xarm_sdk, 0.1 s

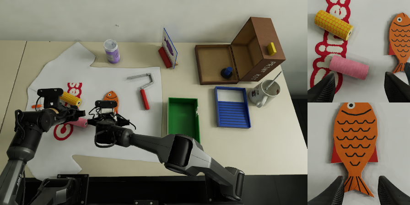R 277 159 57, 51 9 -86, 0 -99 -10, 42. L 263 295 174, 45 -1 -89, 4 -100 3, 61. Camera 2 -1 874, 39 -3 -92, -2 -100 3
right.set_servo_cartesian([277.0, 158.6, 56.8, -173.2, -30.5, -3.6])
right.set_gripper_position(360)
left.set_servo_cartesian([262.6, 295.1, 173.8, 178.1, -26.7, 3.3])
left.set_gripper_position(517)

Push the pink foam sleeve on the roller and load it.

right.set_servo_cartesian([285.4, 136.7, 76.2, -173.2, -32.1, -1.5])
right.set_gripper_position(365)
left.set_servo_cartesian([264.9, 297.5, 163.0, 178.3, -25.7, 10.1])
left.set_gripper_position(510)
